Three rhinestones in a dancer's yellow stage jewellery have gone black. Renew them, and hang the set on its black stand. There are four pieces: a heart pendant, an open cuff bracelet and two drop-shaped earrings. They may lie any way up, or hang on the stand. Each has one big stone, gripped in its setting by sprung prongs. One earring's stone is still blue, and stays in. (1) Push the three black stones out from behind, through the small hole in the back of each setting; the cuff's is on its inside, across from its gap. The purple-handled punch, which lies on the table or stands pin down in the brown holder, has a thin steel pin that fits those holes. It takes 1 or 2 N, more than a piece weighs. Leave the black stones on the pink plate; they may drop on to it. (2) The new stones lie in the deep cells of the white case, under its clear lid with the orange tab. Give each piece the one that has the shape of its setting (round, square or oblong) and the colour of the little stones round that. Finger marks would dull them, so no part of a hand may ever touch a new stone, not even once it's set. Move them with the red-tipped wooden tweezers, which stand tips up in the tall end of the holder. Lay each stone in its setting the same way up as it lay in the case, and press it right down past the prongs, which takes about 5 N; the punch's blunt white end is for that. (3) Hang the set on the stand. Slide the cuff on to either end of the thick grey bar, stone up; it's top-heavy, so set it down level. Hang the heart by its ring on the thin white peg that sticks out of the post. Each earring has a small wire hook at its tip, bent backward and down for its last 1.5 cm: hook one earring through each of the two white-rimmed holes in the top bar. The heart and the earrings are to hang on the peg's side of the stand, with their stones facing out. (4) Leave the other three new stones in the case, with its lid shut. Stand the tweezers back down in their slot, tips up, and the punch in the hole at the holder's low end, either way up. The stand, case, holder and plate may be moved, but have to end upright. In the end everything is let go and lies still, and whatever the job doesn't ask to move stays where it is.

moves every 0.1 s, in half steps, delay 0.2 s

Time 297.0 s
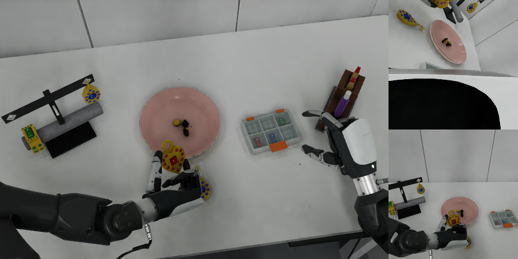C562 R564740372409531529496427568068e627735278 L486747361496503600576565502060e414688314

L421488514520490515490e476474482
L425486515520492515490
L424480520524494514490
L420486518522492514490
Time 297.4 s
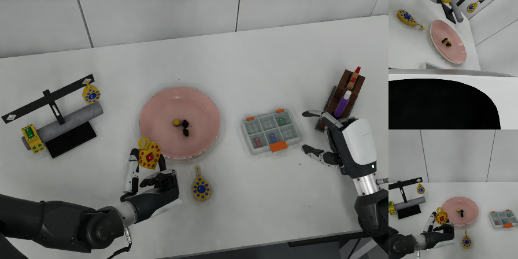C562 R564740372409531529496427568068e627735278 L473745362493488599569572513060e409686310

L414494517520490513490
L414496517522490514490
L412496517522490514490e484494483
L412500517520490511490e488494488
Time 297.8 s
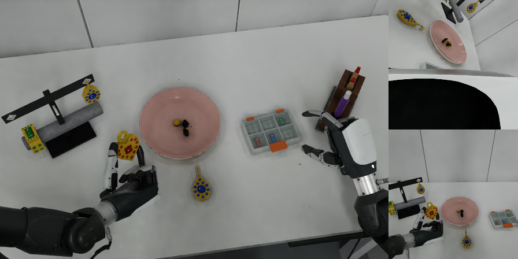C562 R564740372409531529496427568068e627735278 L461742366493471596562574527060e404685306

L416496519522492514490
L417490523524490512490
L418498521522490512490
L428504517517492509490e500508500
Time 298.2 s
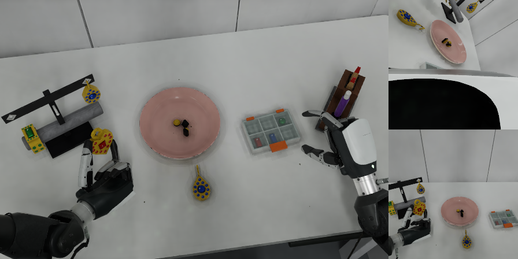C562 R564740372409531529496427568068e627735278 L446742369492456590554573541060e402686303

L439506515513492508490e507504507
L457500514511496508490
L475494518510498502490
L479498519508498501490
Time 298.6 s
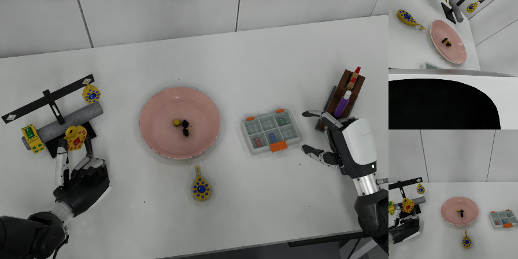C562 R564740372409531529496427568068e627735278 L434743371491448585548572550060e401687302

L483500518
L488498512
L492496513
L492498515e509498509
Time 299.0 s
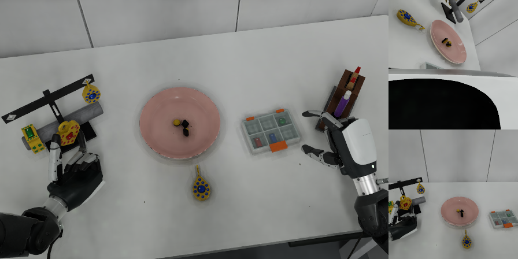C562 R564740372409531529496427568068e627735278 L430743374490445583547571552060e402689302

L491498517e508498511
L493496517
L496492512
L499494508
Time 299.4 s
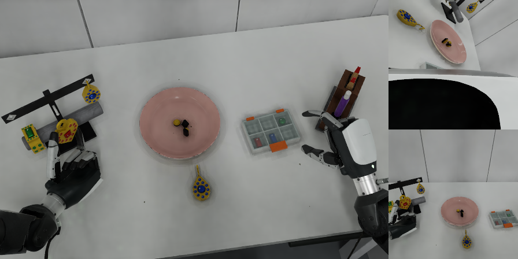C562 R564740372409531529496427568068e627735278 L429744376491445583547571552060e402689303

L499494504
L499494504
L497494504
L497494504
L497496504
L497496504
L497496504
L498496502
L500496502
L500496502
L499496504
L497496504
L500496502
L500496502
L500494502
L500496502
L500496502
L500496502
L500496502
L500496502
L500496502
L500496502
L498496502
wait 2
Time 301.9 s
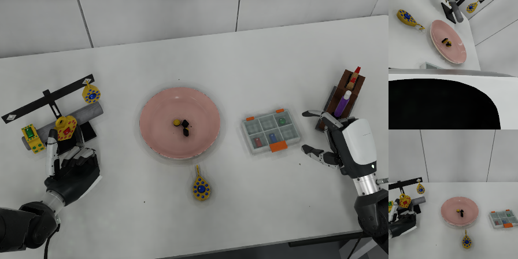C562 R564740372409531529496427568068e627735278 L429744377490445583547571552060e403689304

hold
L500498502500502502490
L499498504
L497498508
L494498511
L492500515
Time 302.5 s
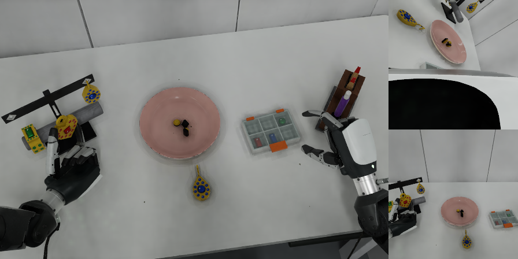C562 R564740372409531529496427568068e627735278 L429743378491445583547571552060e403688304

L490500515
L494500513
L494500511
L496502514
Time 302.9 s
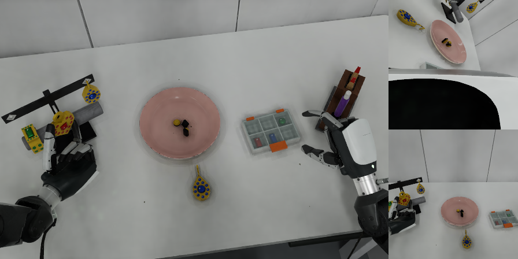C562 R564740372409531529496427568068e627735278 L427743380491445583547571552060e403688304

L494500513
L497502508
hold
hold
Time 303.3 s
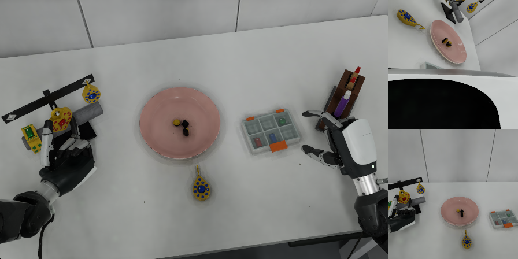C562 R564740372409531529496427568068e627735278 L425743382492445583547571552060e403689304

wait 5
L500504500
L500508502
L500512502
L500512500
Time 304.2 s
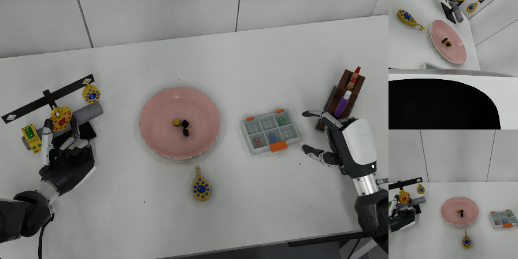C562 R564740372409531529496427568068e627735278 L426743382492445583547571552060e404689305

L500512500
L500514500
L500512498
L503510496
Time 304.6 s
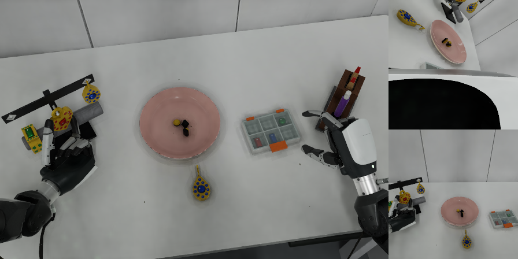C562 R564740372409531529496427568068e627735278 L425744383491444582547570553060e404691305

L503510496
L501510496
L503510496
L503510496
L503510496
L501510496
L500506498
L498502502
L498502500498502502514
L498502500498502502512
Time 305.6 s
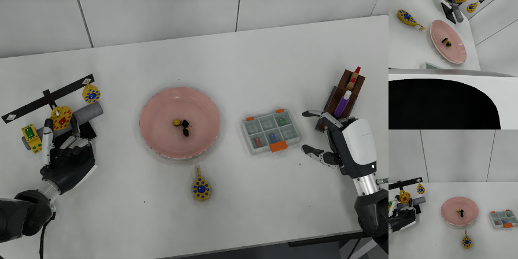C562 R564740372409531529496427568068e627735278 L425744384491444582547570553060e404691305

L498502500498500502506
hold
hold
hold
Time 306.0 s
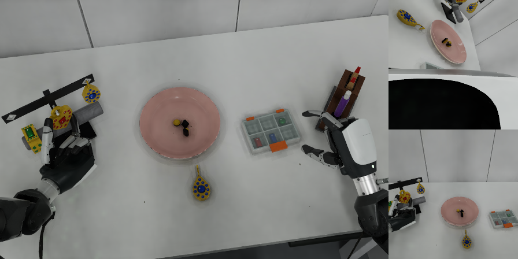C562 R564740372409531529496427568068e627735278 L425744384491444582547570553060e404691305

L498504498500500502527
L498502498500500502527
L498498500500500500513
L500498500
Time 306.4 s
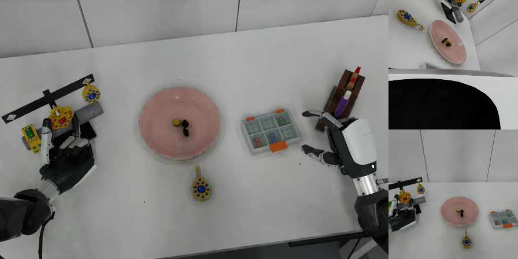C562 R564740372409531529496427568068e627735278 L425745384492445583547571552082e404691305

hold
hold
L511500483
L523504469
L531506460
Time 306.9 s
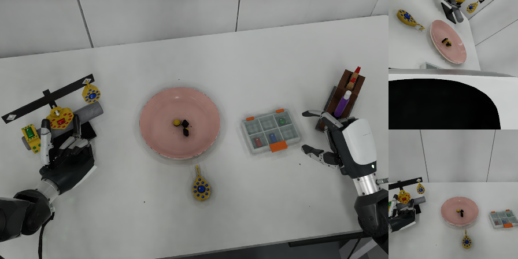C562 R564740372409531529496427568068e627735278 L426745383492445583547572552083e404691305

L531508460
L536508463491498491500
L541506468484494483500
L549500473477492478500
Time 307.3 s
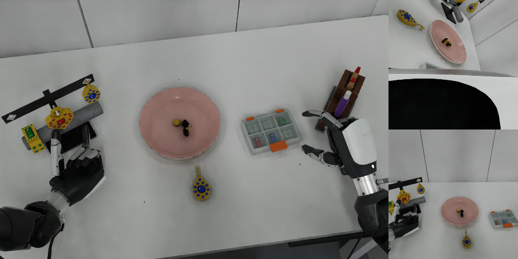C562 R564740372409531529496427568068e627735278 L433748376491447585548572550083e404691305

L554496478476492474500
L560492481476492474500
L562494481476492474500
L564494482474494474496
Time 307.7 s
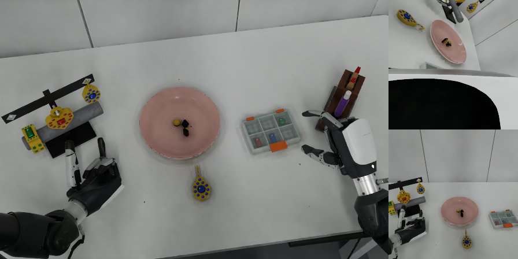C562 R564740372409531529496427568068e627735278 L441750370476466591556572541083e405688306

L566496480474494474500
L568494482475494476500
L568496482475496476500
L568498482475496476500e514494512
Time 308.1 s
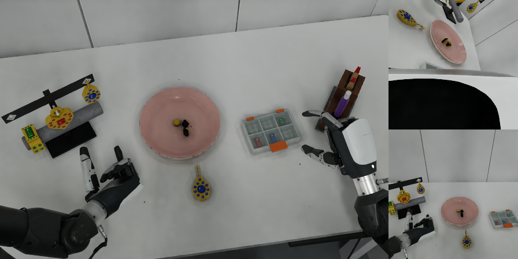C562 R564740372409531529496427568068e627735278 L451751366465490593566568532083e407685309

L566498482474494474500
L564500482474494474495
L564500482473494476495
L563498486475492476495
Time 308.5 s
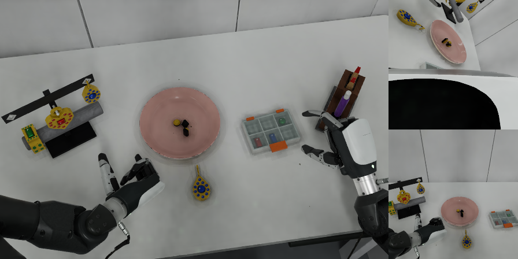C562 R564740372409531529496427568068e627735278 L462753362460516590575562523082e410684311

L565498486476494474500
L563500486476494474500
L559502487473494476500e511514508
L558502489473494476495e509518506
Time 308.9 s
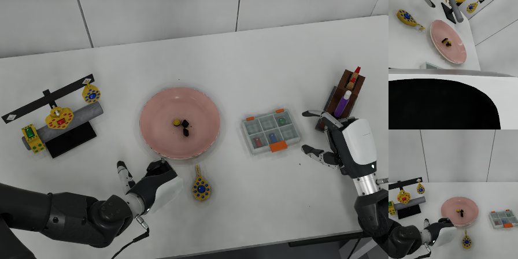C562 R564740372409531529496427568068e627735278 L472755358458541581584552517077e414684314

L552506490473492476495
L546512489473490478500
L546510491473490476500
L550508494475492476500
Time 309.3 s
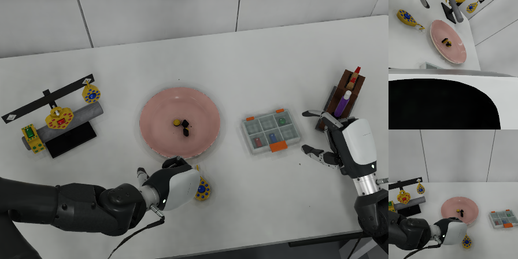C562 R564740372409531529496427568068e627735278 L483756355463563568591540512072e416686315

L545508495475492476500
L543508495473492476495e506528501
L541510494473492476495e504530499
L539514494471492475500
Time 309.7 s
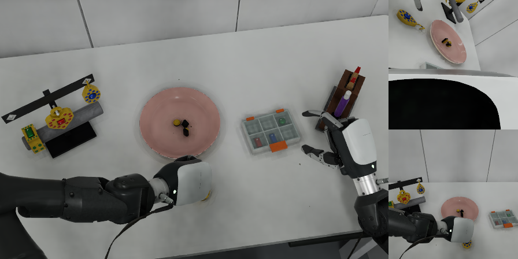C562 R564740372409531529496427568068e627735278 L493758353473581552596525511069e418689316

L535514493473492478500
L520508499486494488500
L518508499486496488500
L521508497482496485500
